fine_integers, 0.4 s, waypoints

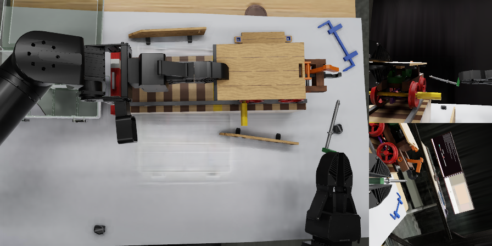R 264 -337 124, 100 -9 -3, -10 -95 -29, 10. L 421 -121 143, 0 -99 12, 1 -12 -99, 4. Camera 295 -1 699, 7 -10 -99, -1 -100 9
26391,-33693,12366,-21157,4161,-20832,964,42080,-12076,14270,99,20713,-23464,406

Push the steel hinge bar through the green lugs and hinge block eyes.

25001,-24259,15462,-23531,4021,-20491,0,42080,-12069,14263,102,20709,-23466,0
